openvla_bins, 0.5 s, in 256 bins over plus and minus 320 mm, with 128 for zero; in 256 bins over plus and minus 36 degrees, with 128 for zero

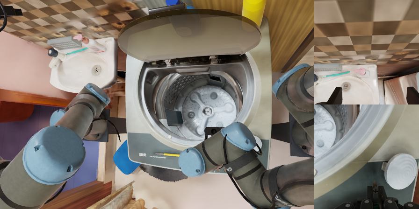R 295 170 769, 68 4 74, 74 -4 -68, 11. L -499 -312 710, 34 -37 87, 93 2 -36, 88. Camera 856, -36 -11 -93

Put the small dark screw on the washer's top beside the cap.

129 128 130 128 128 128 0 128 128 128 128 128 128 255
